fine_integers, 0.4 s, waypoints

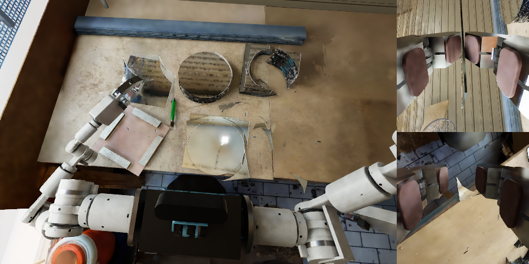R 83 -588 124, 20 43 -88, 42 78 48, 51. L 601 312 214, 79 -61 10, 16 5 -99, 16. Camera 68 -9 1088, 31 2 -95, 8 -100 1
8320,-58802,12415,7112,28669,7340,5106,60098,31207,21401,-6508,15966,-16422,1592

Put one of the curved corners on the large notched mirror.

8331,-58829,12426,7106,28665,7323,5054,72871,33094,16824,-9824,16113,-15471,1542
